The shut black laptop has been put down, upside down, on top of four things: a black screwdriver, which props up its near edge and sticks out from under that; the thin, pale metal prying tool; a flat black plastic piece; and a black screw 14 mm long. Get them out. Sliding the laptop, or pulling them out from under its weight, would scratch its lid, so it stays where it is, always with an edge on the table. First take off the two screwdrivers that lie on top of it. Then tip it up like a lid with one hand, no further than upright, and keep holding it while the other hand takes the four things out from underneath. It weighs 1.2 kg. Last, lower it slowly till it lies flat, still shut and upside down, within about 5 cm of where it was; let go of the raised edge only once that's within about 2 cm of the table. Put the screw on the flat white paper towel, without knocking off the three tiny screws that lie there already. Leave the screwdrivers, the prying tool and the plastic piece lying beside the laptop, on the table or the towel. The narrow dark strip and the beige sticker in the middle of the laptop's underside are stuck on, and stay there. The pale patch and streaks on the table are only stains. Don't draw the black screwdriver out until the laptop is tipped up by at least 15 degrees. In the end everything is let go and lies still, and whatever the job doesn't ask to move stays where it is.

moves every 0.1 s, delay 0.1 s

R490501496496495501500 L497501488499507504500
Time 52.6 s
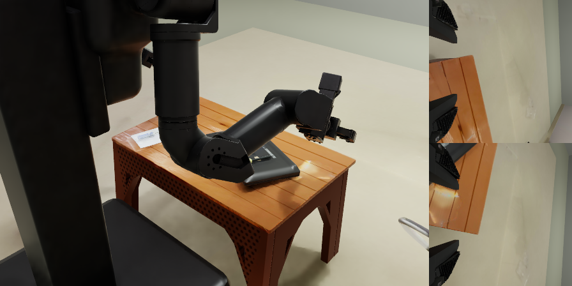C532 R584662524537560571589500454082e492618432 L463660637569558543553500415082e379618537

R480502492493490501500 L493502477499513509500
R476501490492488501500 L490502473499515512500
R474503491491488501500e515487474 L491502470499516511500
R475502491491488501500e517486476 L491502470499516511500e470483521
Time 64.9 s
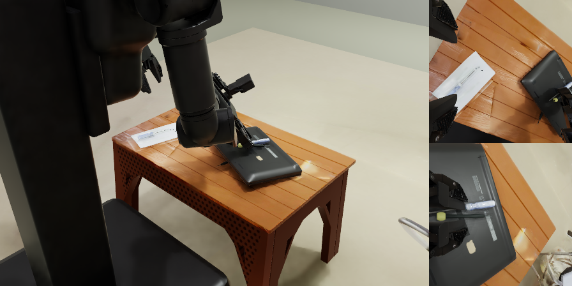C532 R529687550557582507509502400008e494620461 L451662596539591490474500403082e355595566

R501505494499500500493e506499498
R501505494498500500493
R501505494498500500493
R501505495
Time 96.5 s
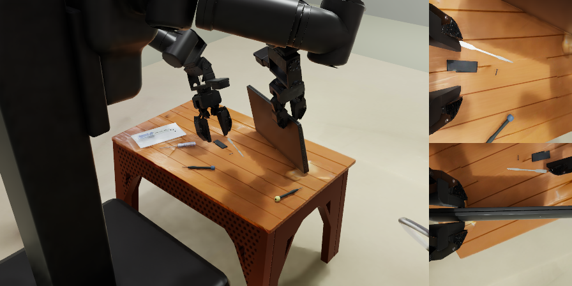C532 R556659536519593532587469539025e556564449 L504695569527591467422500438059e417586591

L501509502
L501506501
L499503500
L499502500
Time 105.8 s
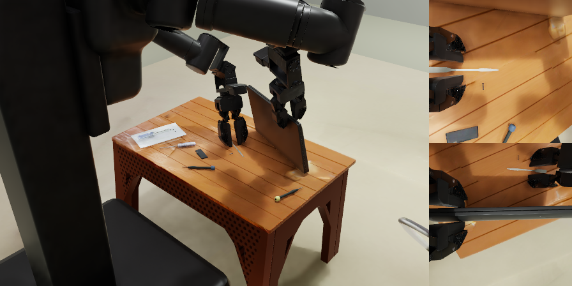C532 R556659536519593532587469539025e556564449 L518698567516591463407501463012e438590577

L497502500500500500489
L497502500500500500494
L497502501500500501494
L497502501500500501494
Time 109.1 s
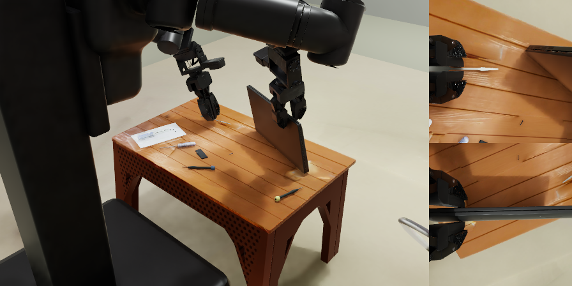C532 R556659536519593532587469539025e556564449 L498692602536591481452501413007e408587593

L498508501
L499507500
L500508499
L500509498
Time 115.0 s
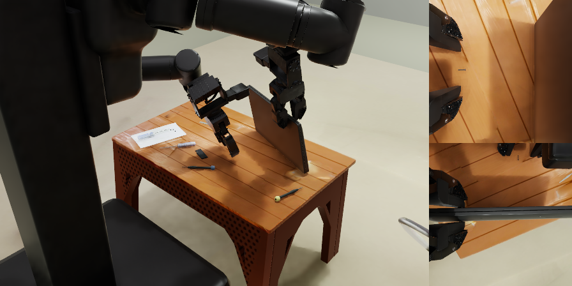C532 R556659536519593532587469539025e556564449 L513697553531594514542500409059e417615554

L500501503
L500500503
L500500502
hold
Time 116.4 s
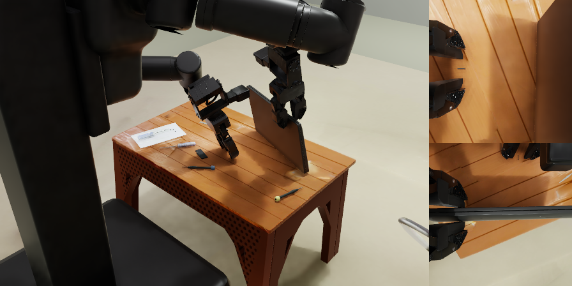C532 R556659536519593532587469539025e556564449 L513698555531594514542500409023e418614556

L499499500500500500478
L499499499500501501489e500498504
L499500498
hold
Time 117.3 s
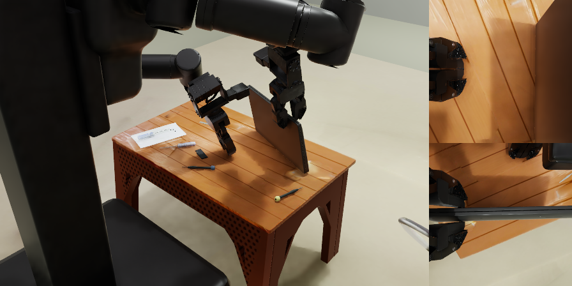C532 R556659536519593532587469539025e556564449 L511693554530594515541501409002e417614557

L491474494
L495485496
L499495498e496499505
Le498498506
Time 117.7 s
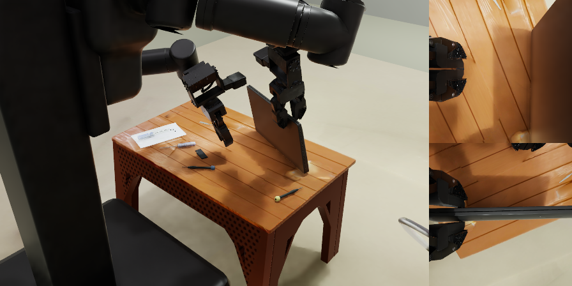C532 R556659536519593532587469539025e556564449 L509687553530594514542500409002e414614558

hold
hold
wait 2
L487501507500492500499
L475501513500483500499
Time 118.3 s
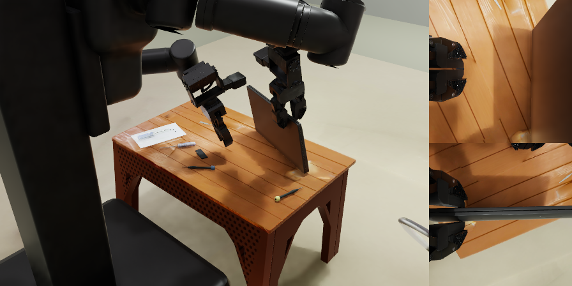C532 R556659536519593532587469539025e556564449 L508686554530594516545501411002e411615558

L467503514499480500499
L467502512498481500499
L468502514499481500499
L468502514499480500499
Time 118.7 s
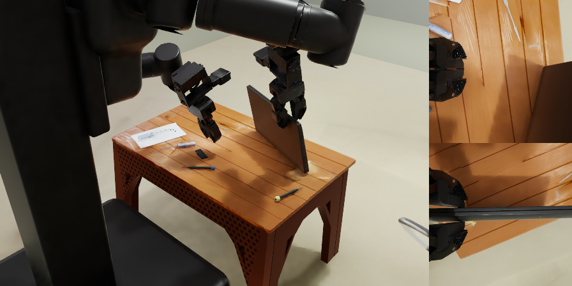C532 R556659536519593532587469539025e556564449 L496687561525594523568500427002e400618553

L468502514500480500499
L468501515500480500499e472501489
L468501514499481500499e474500489
L468501515499481500499
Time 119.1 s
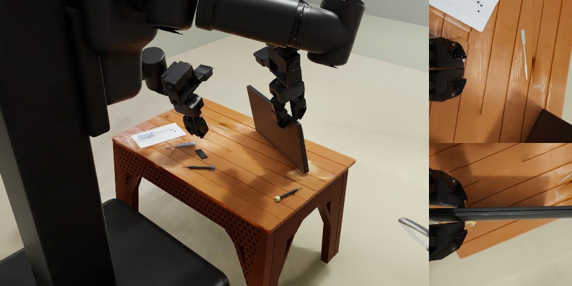C532 R556659536519593532587469539025e556564449 L483687568517594529586500449002e390619547

L468502514500480500499
L467502515500480500499
L467502514499481500499
L467501516500481500499
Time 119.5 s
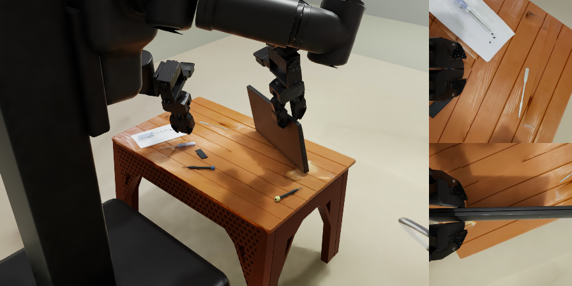C532 R556659536519593532587469539025e556564449 L471688574509594532597500475002e382618542

L468502516500480500499
L470503513500482500499
L482502508500488500499
L487507505500492500499
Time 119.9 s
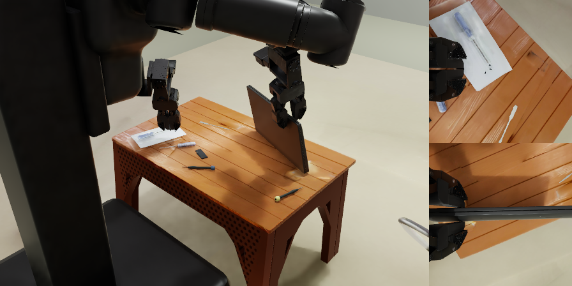C532 R556659536519593532587469539025e556564449 L459688580500594534600501498002e377618537

L490511505500492499499
L488513504499493500499
L491510503499494500499
L495505502500497500499
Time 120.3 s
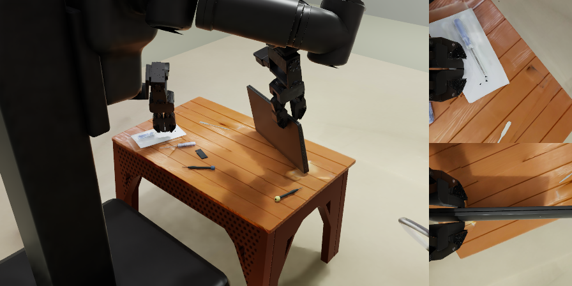C532 R556659536519593532587469539025e556564449 L455692582497594534600500507002e376618535

L499505499
L501507499
L501509498
L501508498
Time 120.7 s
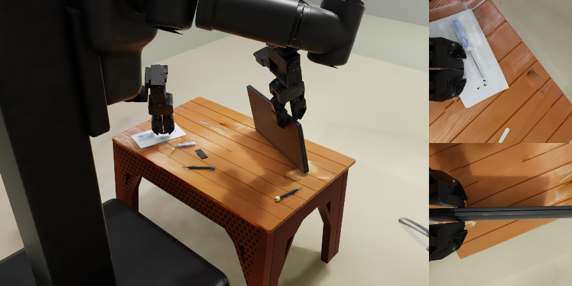C532 R556659536519593532587469539025e556564449 L454695582497594534600501508002e376618534

L502507499
L502506499
L502502500
L502500500
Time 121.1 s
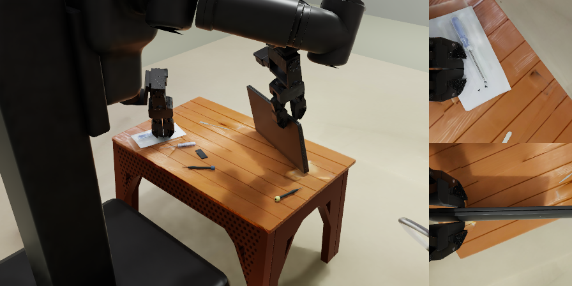C532 R556659536519593532587469539025e556564449 L454697582497594534600500508002e377618534

L502501499
L502500499
L502500499
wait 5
R497499499501499499508 L500500500500500500515
R494498497501498498500 L500500500500500500515
R488500495502499495500 L500499500500499500512
R484502494503500493500 L500497500500499500505
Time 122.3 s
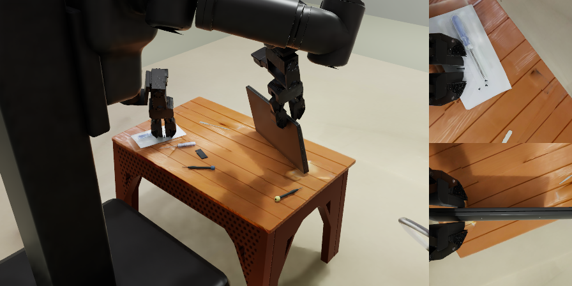C532 R555659535522592534585465539025e555565448 L455697582497594534600500508014e377618534

R482505493503499493500 L498482499
R482506494503499493500 L497468498
R487504496502499496500 L498475500
R486505495502499496500 L493477499
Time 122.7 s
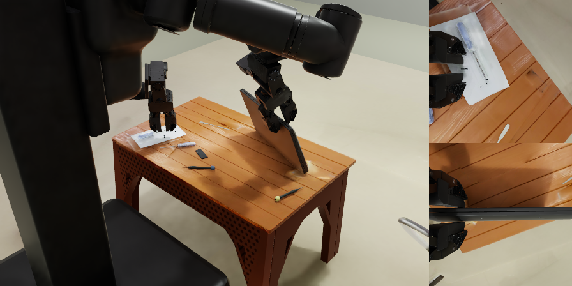C532 R549661532530588537581456538025e554570447 L455689581498594534600499509015e375617533

R486505495504500493500 L487472496
R482508493504500493500 L485468496
R482509493503499494500e495514502 L484470496
R482510493503499493500e494513504 L482471495
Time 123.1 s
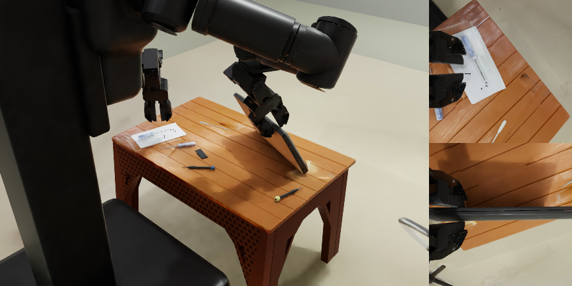C532 R544663530540582542576445535025e551576446 L451677579498594534600500506015e374616525

R483511493503500492500 L479471495
R482512493503500493500 L485483499
R483513493503499493500 L492495501
R483514493503499494500 L496500501
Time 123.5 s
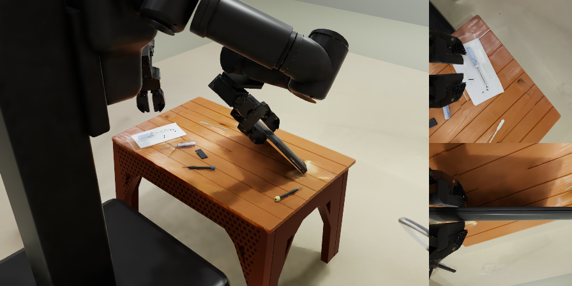C532 R539666528550573546568434532025e548583447 L447670577498594534600499508015e380616508

R483515493503500494500 L497500500
R484516493503500493500 L497500501
R484517493503500493500 L499499501
R485518493503500494500
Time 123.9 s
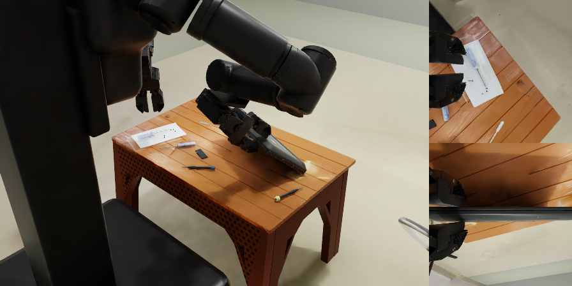C532 R534671526558564550560425528026e543591448 L446670578498594534600499509015e380616508

R485518493503500494500
R486518493503500493500
R487519493503500493500
R487520493502500495500e477521492
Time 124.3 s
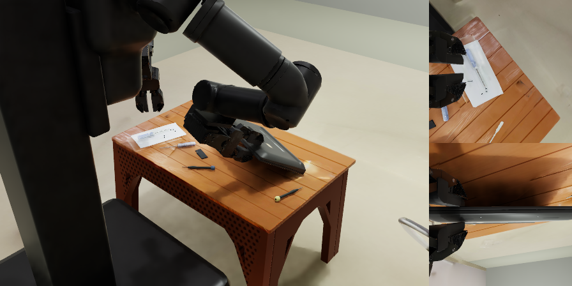C532 R530676524565554554551417523027e536598447 L446670578498594534600499509015e380616508

R488520493501500496500e477520490
R488520492
R488521492
R489520493498500502490
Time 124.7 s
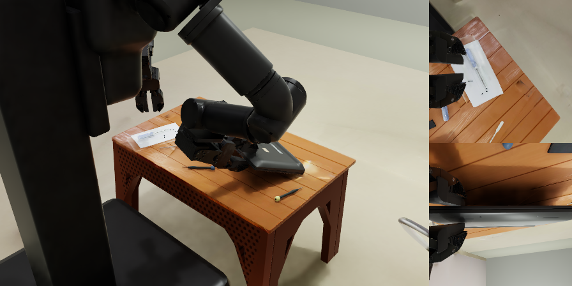C532 R527682523567549555547414520030e529604445 L446670578498594534600499508015e380616508

R490520494e485510491
R491519494498500503490e485509488
R490517493497501505490
R492514494497500505490
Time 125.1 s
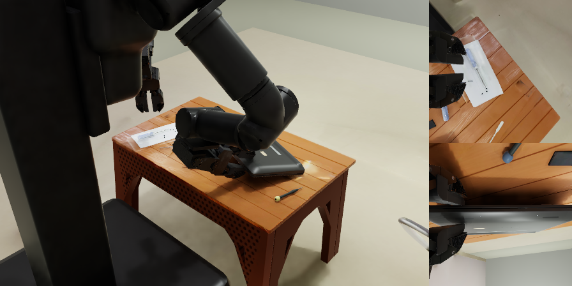C532 R526687523567551555548415521033e526607444 L446670578498594534600499509015e380616508

R492513494497500505490
R492513494497500505490e495502494
R493513494497500505490e495503494
R493511494497500505490
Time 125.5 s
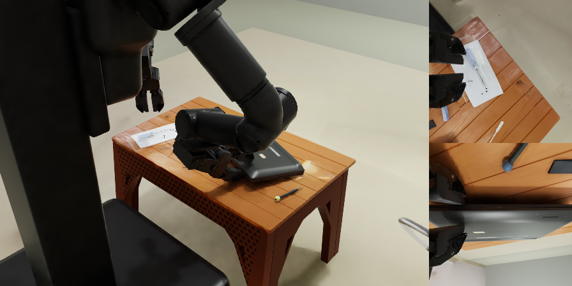C532 R525690522564555554551417523036e525607443 L446670578498594534600499509015e380616508

R493511495497500505490
R494509495497500503490
R495507496
R496506496
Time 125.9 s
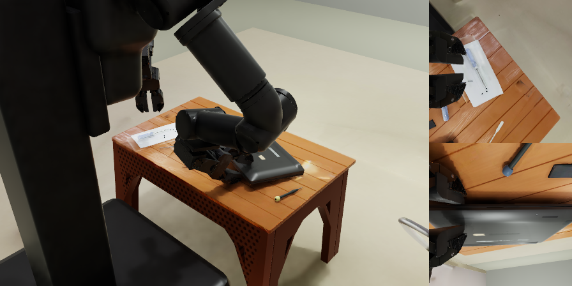C532 R524692522563557553553419524037e525607443 L446670578498594534600499509015e380616508

R496505496
R496505496
R496505496
R496504496
R496503497
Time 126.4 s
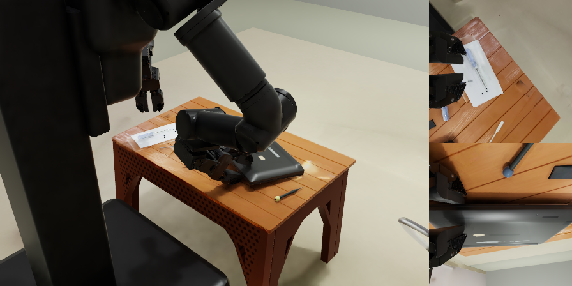C532 R524692521563558552554419524037e525607443 L446670578498594534600499509015e380616508

R497502498
R497502498
R497502498
R498502498
R498501498
R498501499
R498502499
R498501499
R498501499
R498501499
R498501499
R498501499
R499501499500500502514 L500500500500500500500
R500501500499500503500
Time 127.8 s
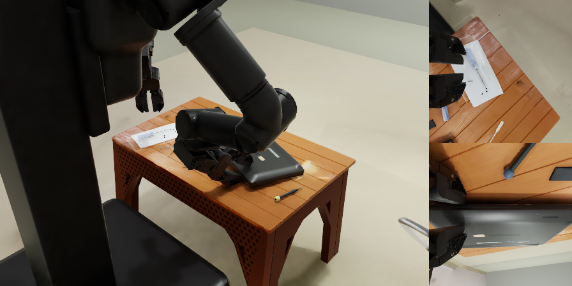C532 R524692521562558552554420525038e525607443 L446670578498594534600499509015e380616508

R498500499498499503500
R496501498498499503496
R495501497498500504494
R495501497498500504495
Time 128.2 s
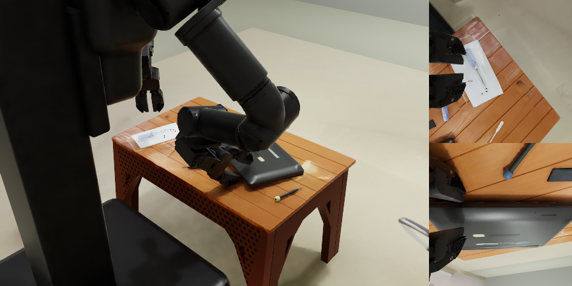C532 R522693520559562551558423527041e526606442 L446670578498594534600499509015e380616508

R497500499
R498500499499500502500
R498500499
R498500499499500502500
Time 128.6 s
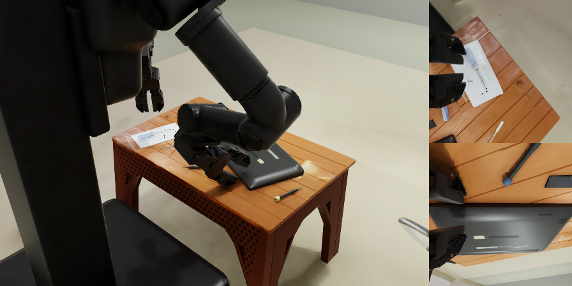C532 R520693520557565550561426528039e527606442 L446670578498594534600499509015e380616508

R494499497
R489497495
R486487493
R486477494
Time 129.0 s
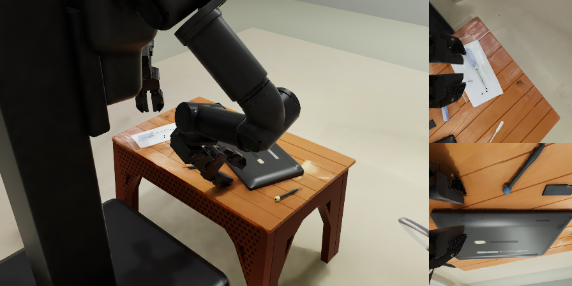C532 R514693515554569548563429531039e525607440 L446670578498594534600499509015e380616508

R491464500503501498500
R494459502503501497500
R494458502503501497500
R493458501503501498500
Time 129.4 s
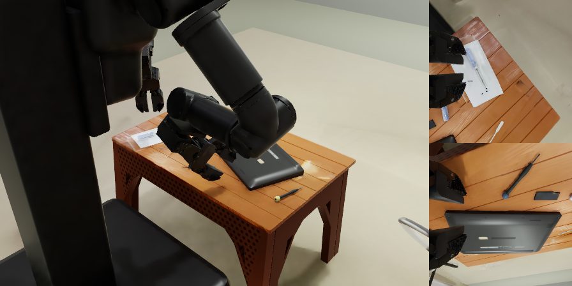C532 R508680512554569548563429531040e521608436 L446670578498594534600499509015e380616508

R499472504504501498500e484505486
R506487506504501498500e491502492
R508494504502501498500
R510493505502501497500
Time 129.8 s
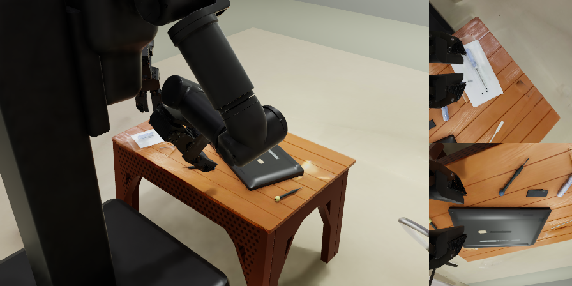C532 R505675512553569549564429531040e516610432 L446670578498594534600499509015e380616508

R510493506502501496500
R509493506502501497500
R507496504
R505497502
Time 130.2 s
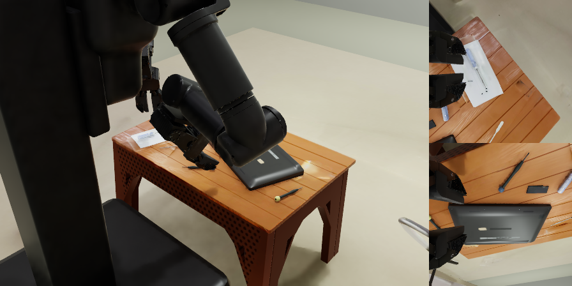C532 R507674513555568549563428529040e516610432 L446670578498594534600499509015e380616508

R503498502
R501499501
hold
hold
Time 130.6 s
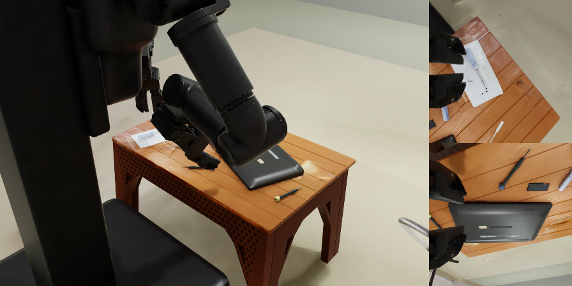C532 R507674513556567549562427529040e516610432 L446670578498594534600499509015e380616508

hold
hold
hold
hold
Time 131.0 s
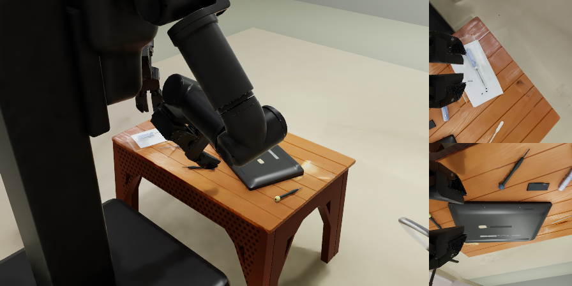C532 R507673513556567549562427529040e516610432 L446670578498594534600499509015e380616508

hold
hold
hold
hold
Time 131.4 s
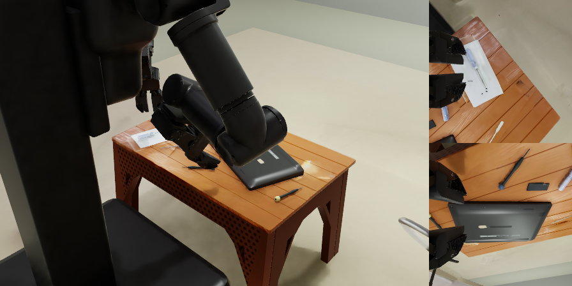C532 R507673513556567549562427529040e516610432 L446670578498594534600499509015e380616508

hold
hold
hold
hold
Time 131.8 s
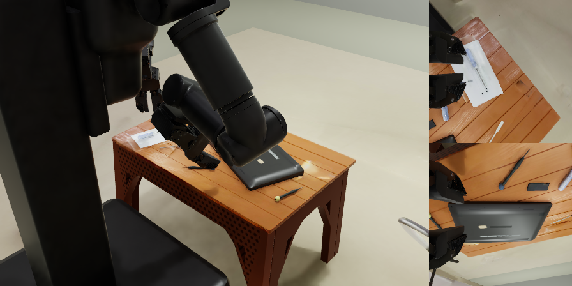C532 R507673513556567549562427529040e516610432 L446670578498594534600499509015e380616508

done
